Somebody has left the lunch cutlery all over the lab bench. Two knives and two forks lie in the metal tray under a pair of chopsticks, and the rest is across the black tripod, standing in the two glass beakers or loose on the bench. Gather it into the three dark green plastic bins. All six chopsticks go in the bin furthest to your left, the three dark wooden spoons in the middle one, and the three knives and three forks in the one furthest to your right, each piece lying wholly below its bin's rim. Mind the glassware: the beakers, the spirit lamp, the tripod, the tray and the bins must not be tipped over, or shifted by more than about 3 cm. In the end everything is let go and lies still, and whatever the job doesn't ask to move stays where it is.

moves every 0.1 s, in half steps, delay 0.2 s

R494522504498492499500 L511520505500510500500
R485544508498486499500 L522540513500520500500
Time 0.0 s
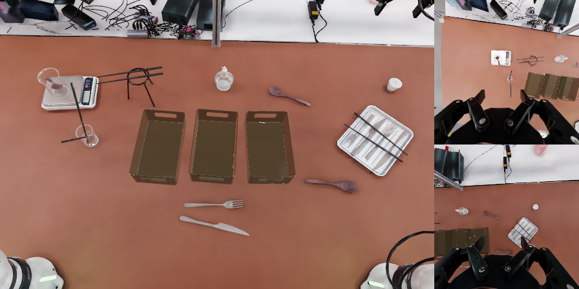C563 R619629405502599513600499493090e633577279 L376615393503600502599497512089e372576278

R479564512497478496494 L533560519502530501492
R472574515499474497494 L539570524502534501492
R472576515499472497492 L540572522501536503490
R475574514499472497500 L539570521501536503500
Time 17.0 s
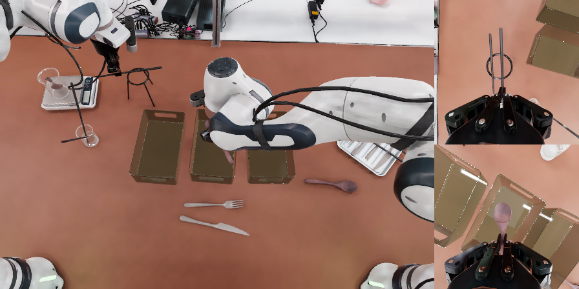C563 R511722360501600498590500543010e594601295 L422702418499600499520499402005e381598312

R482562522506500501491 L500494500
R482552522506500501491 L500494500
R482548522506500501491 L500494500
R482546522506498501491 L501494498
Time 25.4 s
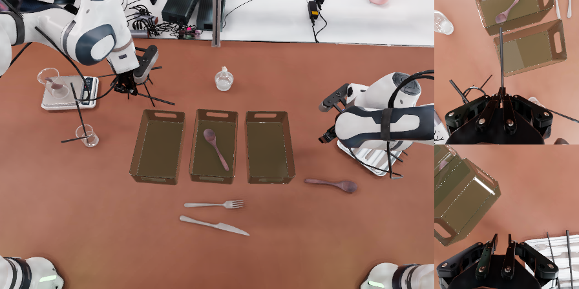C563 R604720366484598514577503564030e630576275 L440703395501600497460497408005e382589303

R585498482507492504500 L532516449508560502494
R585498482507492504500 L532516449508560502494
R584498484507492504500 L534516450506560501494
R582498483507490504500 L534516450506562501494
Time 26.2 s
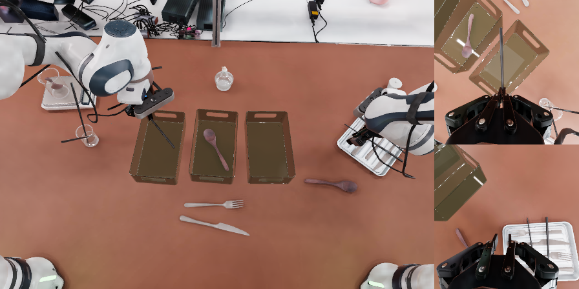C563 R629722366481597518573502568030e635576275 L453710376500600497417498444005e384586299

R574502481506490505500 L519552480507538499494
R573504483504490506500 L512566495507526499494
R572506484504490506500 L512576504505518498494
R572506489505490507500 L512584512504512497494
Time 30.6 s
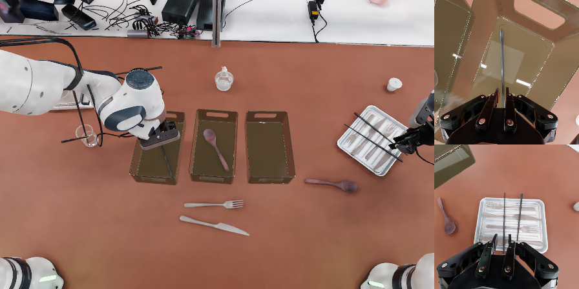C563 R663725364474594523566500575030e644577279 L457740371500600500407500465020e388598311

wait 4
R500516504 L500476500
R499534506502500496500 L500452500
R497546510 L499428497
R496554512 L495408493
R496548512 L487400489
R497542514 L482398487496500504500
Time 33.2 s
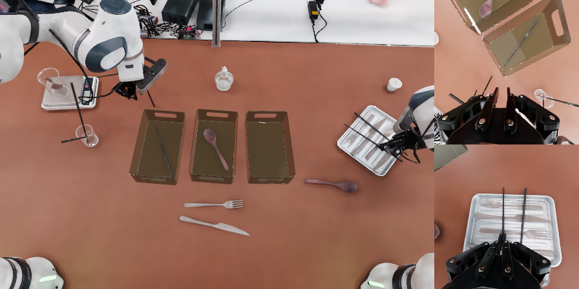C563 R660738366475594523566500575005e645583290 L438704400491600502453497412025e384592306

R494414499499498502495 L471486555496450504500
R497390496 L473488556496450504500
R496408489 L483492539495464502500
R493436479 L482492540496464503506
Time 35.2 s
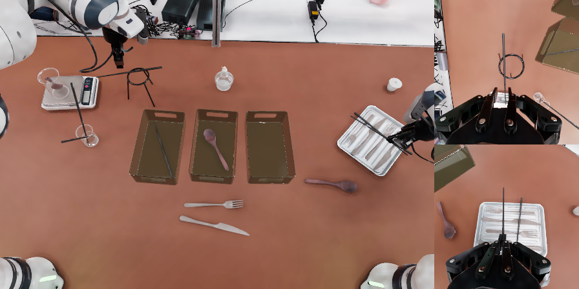C563 R660724366474594522566500575005e643577278 L422699428482598499521503402031e389608320

L503498490492500498500
L503498490494500499500
L501498489494500499500
L501498489494500499500
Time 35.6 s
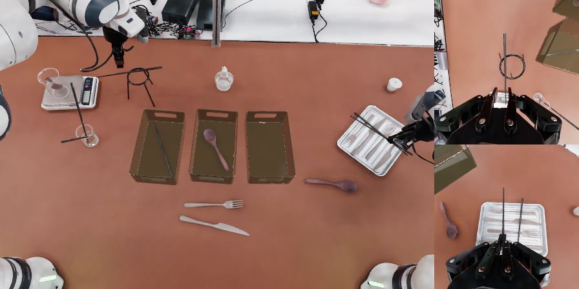C563 R660723366474594522566500575005e643577277 L423699428482598499521503402031e389609320

L500498491494500499500
L500498491494500499500
L502500492495500497500
L502500492495500497500
L502500492495500497500
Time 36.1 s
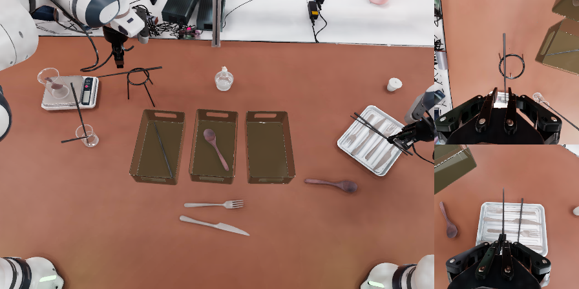C563 R660723366474594522566500575005e643577277 L423698427482598498522502402031e389609320

L502500492495500497500
L502500492495500497500
L502500492495500497500
L503500495
L504500496
L504500497
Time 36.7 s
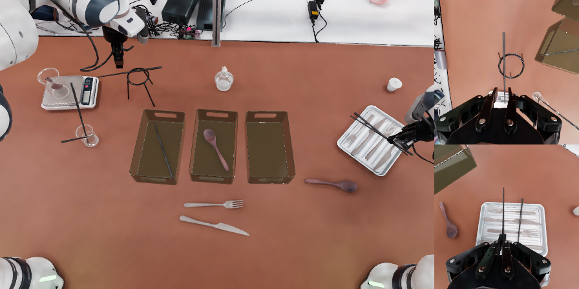C563 R660723366474594522566500575005e643577277 L422698427482598497522501403031e389609320

L504500497
L504500497
L504500497
hold
hold
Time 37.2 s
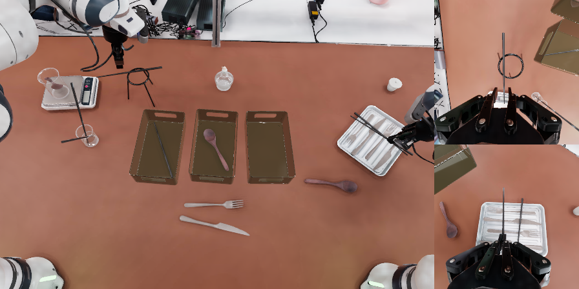C563 R660723366474594522566500575005e643577277 L423698427482598496523501403031e389610320

hold
hold
hold
hold
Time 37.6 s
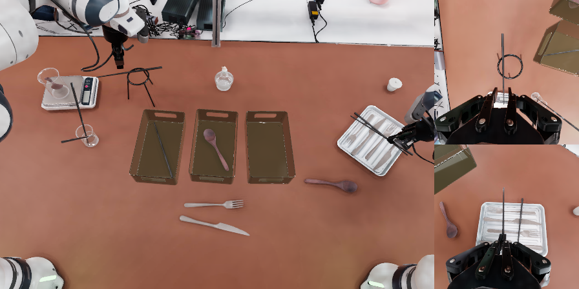C563 R660723366474594522566500575005e643577277 L423698426483598496522500402031e389610321

R477498502 L493512501504500484500
R453492501500504500495 L487524503507500468500
R431488499 L483542503510500467500
R417482497501506498495 L476550495509500473500
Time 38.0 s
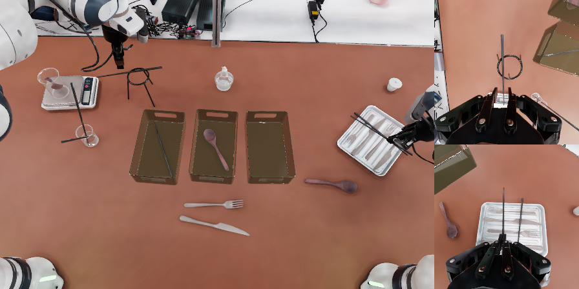C563 R658723366474594522566501575005e642577277 L424700428489599497521499402031e387609321

R415478491504506497495 L486546484507500486500
R418474486504508496495 L500540478505502494500
R419472482504508496495 L509526478
R422472482504508497495 L509518482
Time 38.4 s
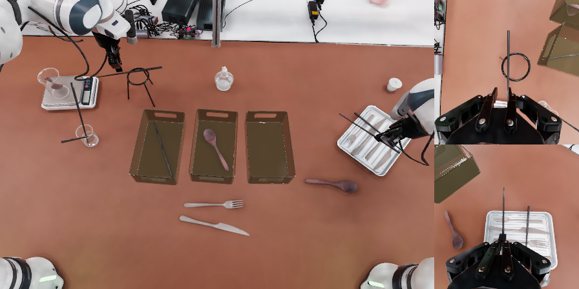C563 R646722367474594521567502574005e640576276 L419708429500600498522498402031e381609321

R418472482504508497495 L504512487
R414472480504510497495 L501512489
R411472481504510496495 L500514491
R431476482504508496495 L499512493
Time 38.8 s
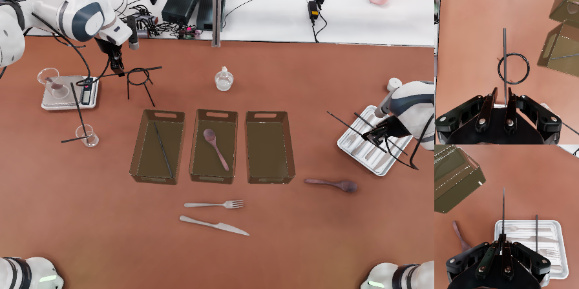C563 R633719367474594522570503572005e637575272 L421711428501600498521498402031e381609321

R437476482504506496495 L498508495
R442476482504506496495 L497506496
R437476482504508496495 L497504496506498501469
R431476482504508496495 L497504496506498501469
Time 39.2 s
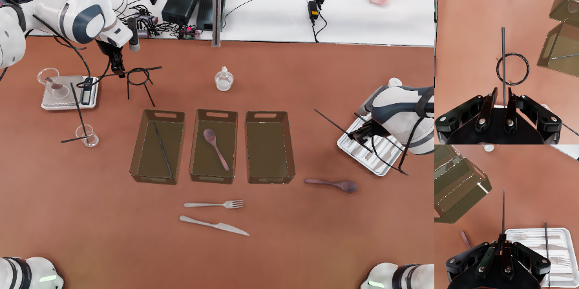C563 R621717366475594522572503570005e634574269 L421712427501600498521498402031e381609321

R428478482504508496495 L496504496506498501472
R428478482504506496495 L496504496504498500482
R430480483504506496495 L496502496504498502491
R430482483504508496495 L496502496504498502494
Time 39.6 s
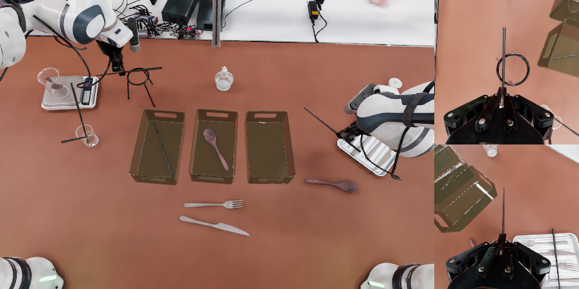C563 R609714366476594523574502567005e632574267 L421712428501600498521498402005e381609321

R430484483506508496495 L496502494504500502494
R429484485505508498495 L496502494504500502494
R428486487505508498495 L495482488
R430488488505508498495 L491462482500500504494
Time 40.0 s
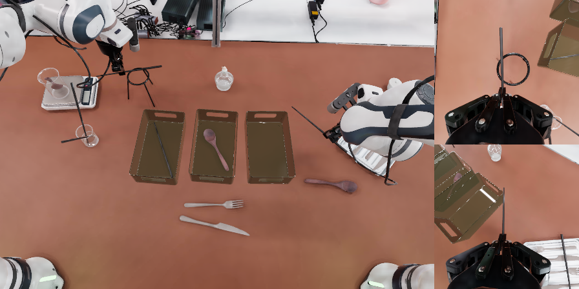C563 R597713365477594524576502565005e630574266 L421712428501600498521498402005e381608321

R428490491505506498495 L493438483
R425492494505506498495 L494420486501500503494
R423494498504506500495 L495432487
R420496500504508500495 L497456487
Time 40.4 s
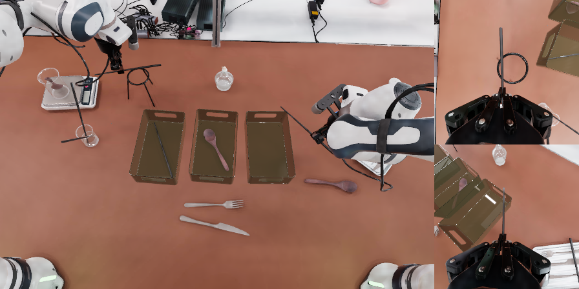C563 R586711363479595525578501563005e628574266 L421707427500600498521498402005e381607320

R411500503504508502495 L495480487
R403502503504508502495 L495494487
R396504502504508502495 L495498487
R416504503503506504495 L497498487
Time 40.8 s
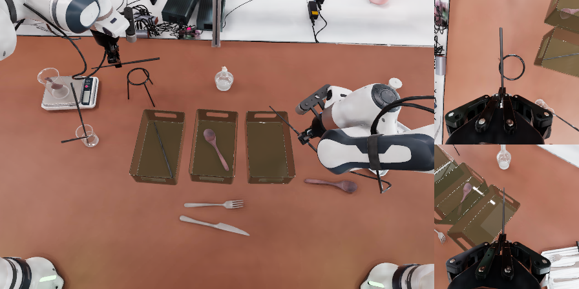C563 R575710362481595526580499560005e626574267 L421702428500600499521499402005e381605319

R413504504501506503495 L497498487
R411504505501508503495 L497496487
R402504505501508503495 L497496487
R419504502501506503495 L497496487
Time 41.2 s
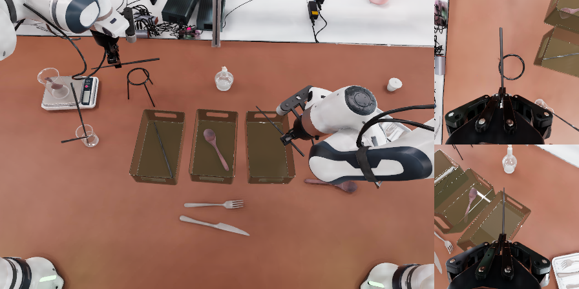C563 R562710361482594528582498558006e624576271 L421702427500600499521499402005e381605319

R417506501499506502495 L497496487
R415504500499506502495 L497496487
R406504500497508501495 L498496490
R420504500 L498494490
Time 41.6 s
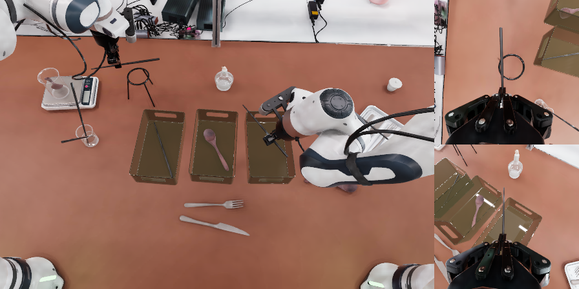C563 R550710361482594529583499555006e621578275 L420702427500600499521499402005e381605318

R417504501498506499495 L498496495
R413504504 L498496495
R403504503500506500495 L499498497
R417506501
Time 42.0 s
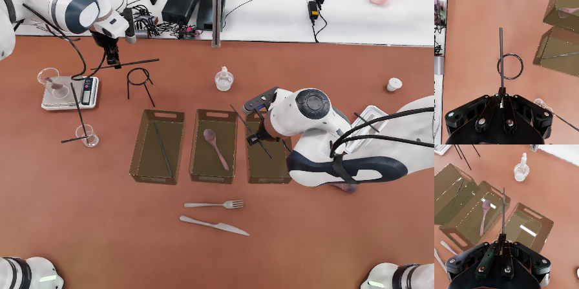C563 R538710360483594529585499552006e616580278 L420702426500600499521499402005e381604318

R420506500500506500495
R423508502
R412506501500506500495
R402504500500506500495
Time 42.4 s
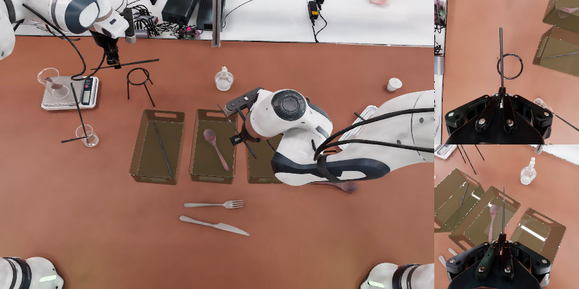C563 R526710360484594529587499550006e611583281 L420702426500600499521499402005e381604318

R394506499500506500495
R413506499
R417508501500504500495
R420506503500506500495
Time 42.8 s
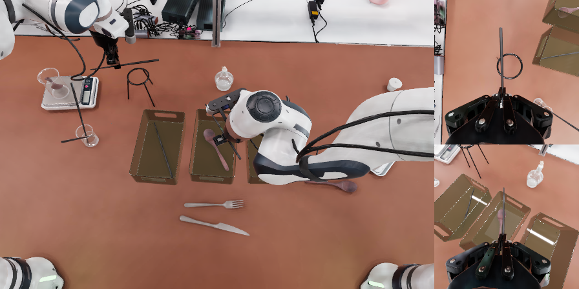C563 R513710359485594530588499547006e605586283 L420701426500600499521499402005e381603318

R411506503500506500495
R400506500500506500495
R392506498500506500495
R409506500
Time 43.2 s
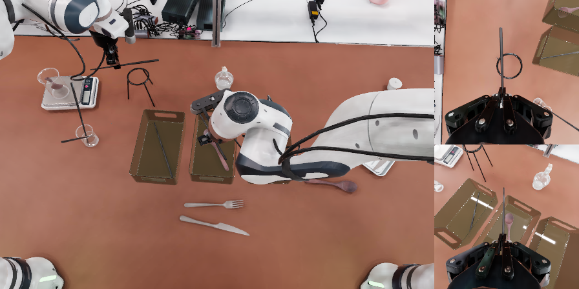C563 R502710359485594531590499544006e599591285 L420701426500600499521499402005e381603318

R413508499500504500495
R417508501500504500495
R408506501500506500495
R395506500500506500495
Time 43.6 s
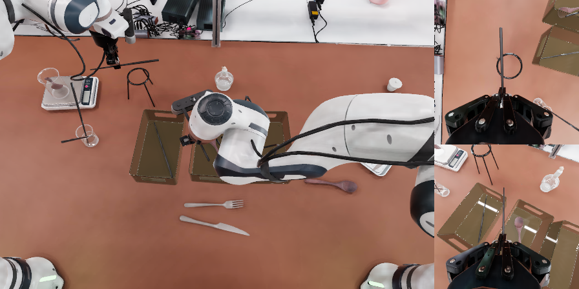C563 R491710359486594531591500542006e592597287 L420701426500600499521499402005e381603318

R387506498500506500495
R405508498
R410510498500504500495
R413510499500506500495
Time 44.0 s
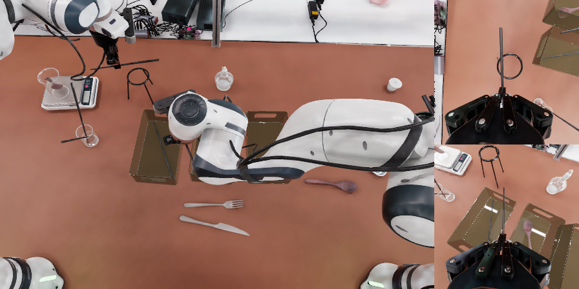C563 R478710358487594532592499539006e585604288 L420701426500600499521499402005e381603318

R409512500
R405514498499506502495
R411532496
R419550496
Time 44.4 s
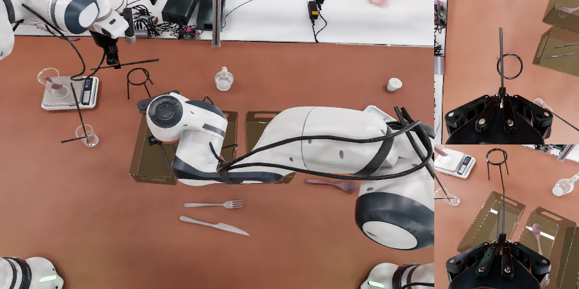C563 R468710358489594533593498537006e578613288 L420701426500600499521499402005e381603318

R440570495
R457580497
R470588497
R478582496
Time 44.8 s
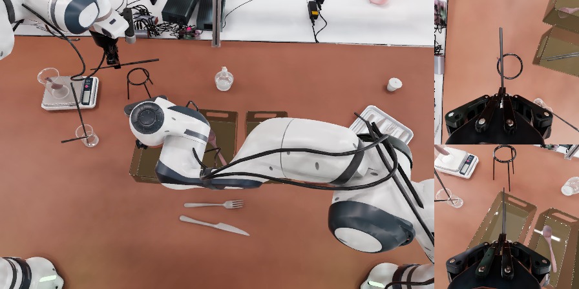C563 R460718358490594533594498535006e573623289 L420701426500600499521499402005e381603318

R478572496
R478560496
R479548494
R479536494
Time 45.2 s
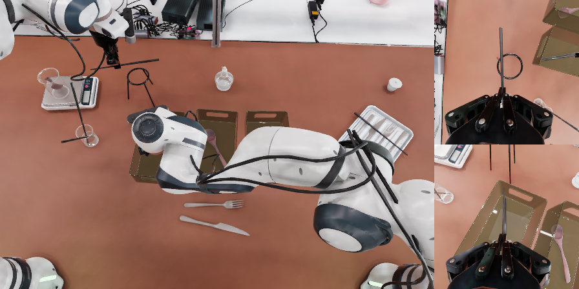C563 R460730359491594532594497535006e570631290 L420701426500600499521499402005e381603318

R479530494
R480524495
R481522493
R481522493
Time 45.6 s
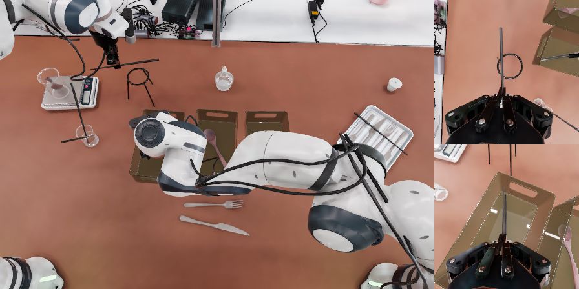C563 R460735359491594532594498535006e569635290 L420701426500600499521499402005e381603318

R481522493
R481522493
R483516494
R483512494
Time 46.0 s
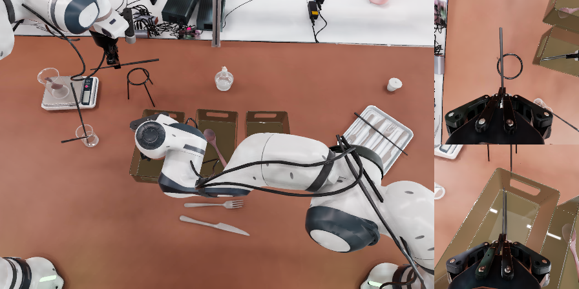C563 R459738359491594532594498535006e569636290 L420701426500600499521499402005e381603318

R483506494
R483504494
R483502494
R484504492
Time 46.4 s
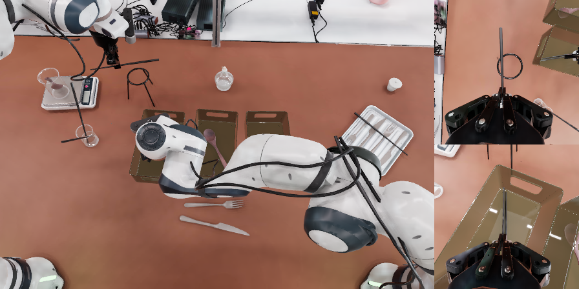C563 R459739359490594532594498535006e568637290 L420701426500600499521499402005e381603318

R484504492
R486504493
R486504493
R486504493
R486504493
R486504493
R487504494
R491504496
R495502497
hold
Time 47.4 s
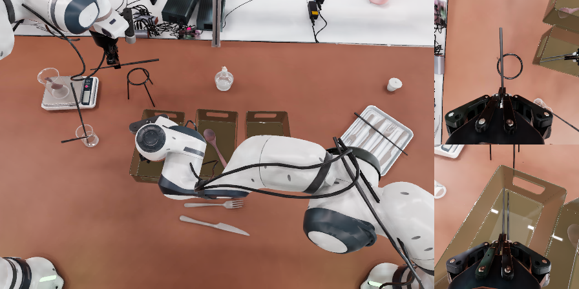C563 R458739358489594532593499536006e568638290 L420701426500600499521499402005e381603318

hold
hold
R498500499500502500515
R498500499500502500515
R498500499500502500514
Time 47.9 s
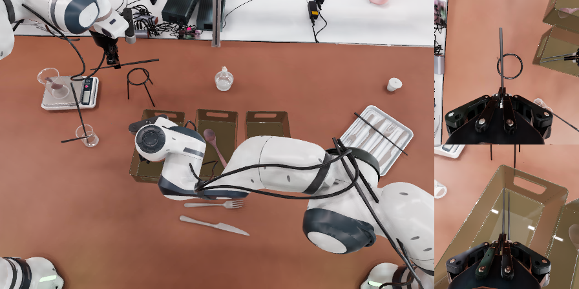C563 R458739358489594533594499535006e568638290 L420701426500600499521499402005e381603318

hold
hold
hold
hold
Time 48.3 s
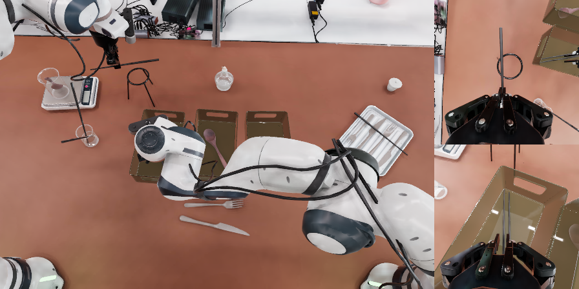C563 R457739358489594533594499535021e568638290 L420701426500600499521499402005e381603317

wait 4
R502478496 L507490486500488500494
R502454496 L517480470500478500494
R504432497 L527480451500466500494
R507416495 L534482432500458500494
R511410492 L535484419501452503494
R512410488 L532486413501450503494
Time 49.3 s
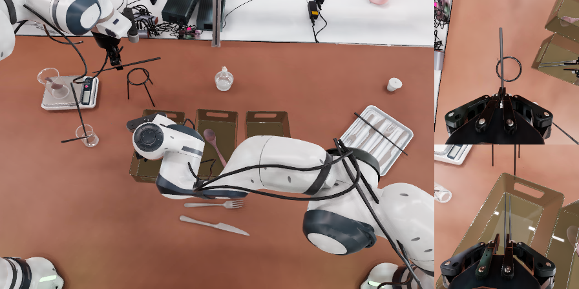C563 R456733359488593534594500534021e568636289 L424701423501600499535499406005e382601316

R517414484496496496500 L528486411501450503494
R520420481494494495500 L524488411501448503494
R538442463494482490500 L520490414501448503494
R554462449492470485500 L520492414501448503494
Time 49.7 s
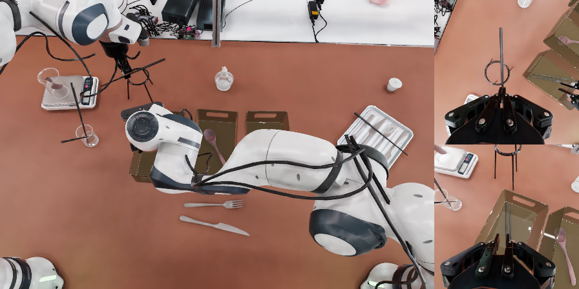C563 R455720360488593535594500533021e569630288 L432701412501600499557498418005e384595310

R570480434492462480500 L522498415502448501494
R582488429491458478500 L521500417502448501494
R586490424492456480500 L521504417502448501494
R588488425494454481500 L522504419502448501494
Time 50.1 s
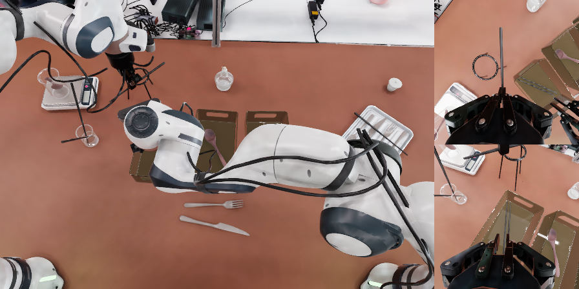C563 R459717355490594532589494545021e572623288 L437702401501600498576498435005e385590304

R588486425494452481500 L522504419502448501494
R590486426495452482500 L524504420504448502494
R588484425495450484505 L524504420504448502494
R587486427496450485505 L526504421502448501494
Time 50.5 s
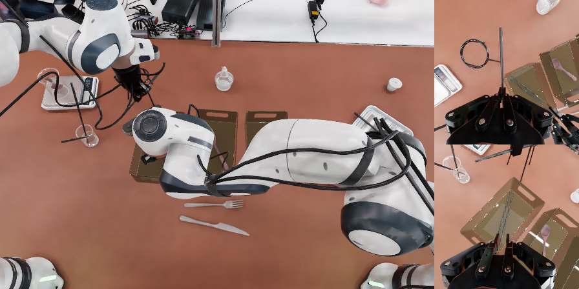C563 R468717347493596526578489562021e577613287 L443704390500600498590499457005e387587298

R587488427495450487505 L525504423502450501494
R586488429497450487500 L524504425502450501494
R586490429497450487500 L523504427504448500494
R587492432497450487500 L526504426504448500494
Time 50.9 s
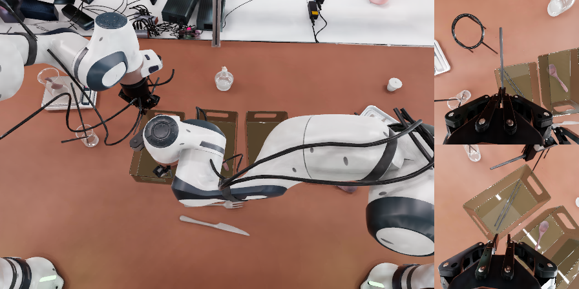C563 R476717338495598521562486577026e582605286 L449707379500600498598500481005e389584294

R586494431497450487500 L526504426503448499494
R585494433496450489500 L526502426503448499494
R582498433496452489500 L524506429503450499494
R581502435495452491500 L523510431503452499494
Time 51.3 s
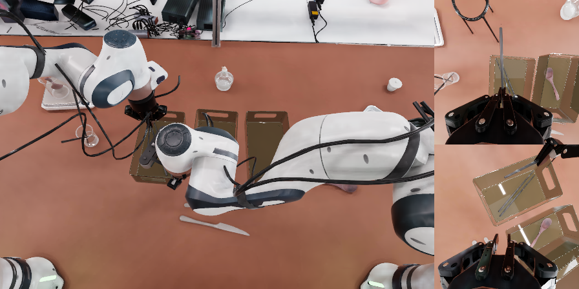C563 R485718330497598517543486589026e588599285 L455710369500600498600500507005e391582289

R578510436497454492500 L519524440503458499494
R576516437496454494500 L516536450503464499494
R572524440496456494505 L507550468503474499494
R570528445496458494505 L500562482503484499494
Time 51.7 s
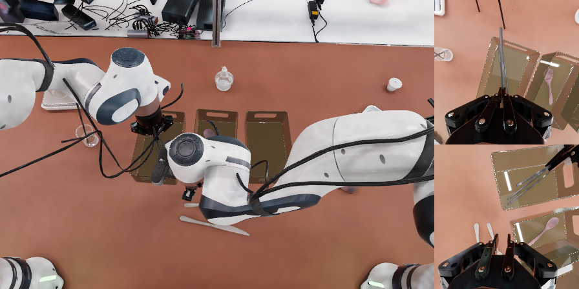C563 R493721322499599514524487596026e592595284 L459714359500600499596500529005e392582287

R561526454497464496500 L497572496502492501494
R550520462499470497500 L496578504
R537508474502478501500 L498558508
R529498481502482501500 L500552509
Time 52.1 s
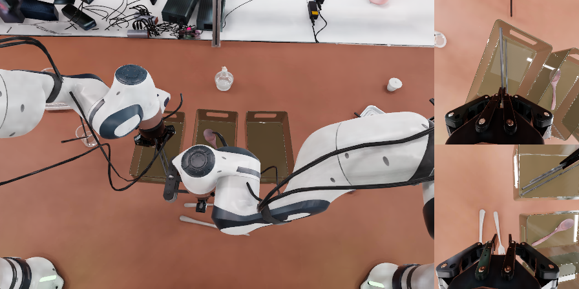C563 R500728316501599510509490599032e593594284 L459724356501600498594500535005e394584290

R525492486504484502500 L501542512
R522490486504486502500 L501538512
R522490486504488502500 L501532512
R520490487504488502500 L501528512
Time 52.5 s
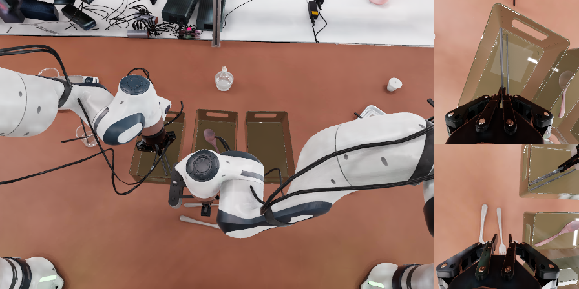C563 R502729315501600510505490599032e594594284 L459731356501600498593500536005e396587294

R519488489503488504500 L501524512
R516486490503490504500 L503520513
R518486491503490504500 L502518514
R518486491504490502500 L502518514
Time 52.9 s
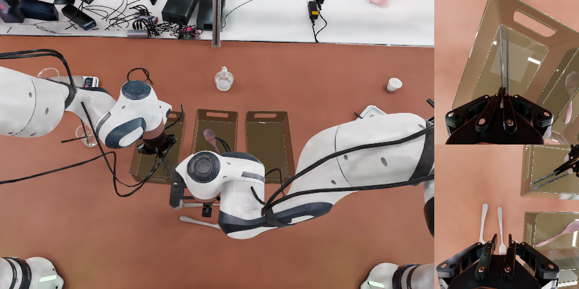C563 R502730315501600510504490599032e594594284 L459736355501600498593500536005e397589296

R517486488504490502500 L502518514
R517486488504490502500 L504512515
R517486488504490502500 L504508515
R519486489504490502500 L504502515
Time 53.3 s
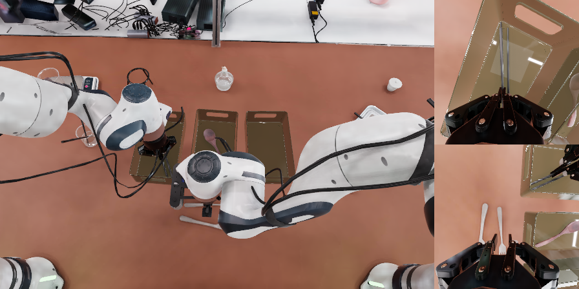C563 R502730315501600510504490599032e594594284 L459738355501600498593500536005e398590298

R518486491504490502500 L504500515
R518486491502492501500 L504498515
R515490492502494501500 L504498515
R514492494 L504498515
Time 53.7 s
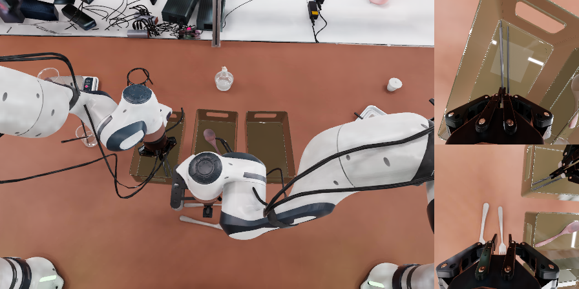C563 R502729314501599510503490599032e594593284 L459739355501600497593500536005e399590298

R515494492 L503500513
R512494493 L503500508
R512494493 L500502504
R512492493
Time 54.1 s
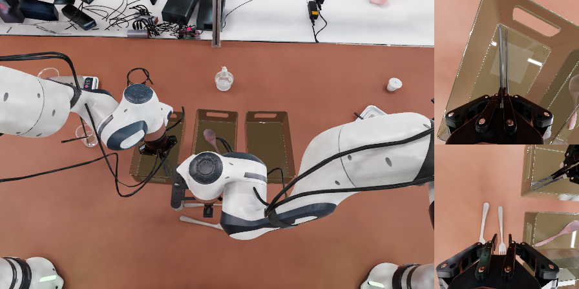C563 R503729314501599510503490599032e595593284 L459738357500600499594500535005e399590298

R512492493
R512492493
R512492493
R512494493
R512494495
R509496495
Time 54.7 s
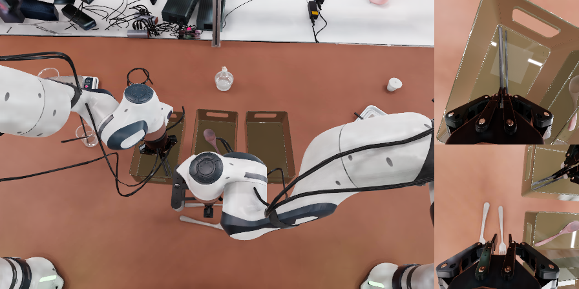C563 R503729314501599510502490599032e595592284 L459739357500600499594500535005e399590298

R506496496
R504498497
hold
hold
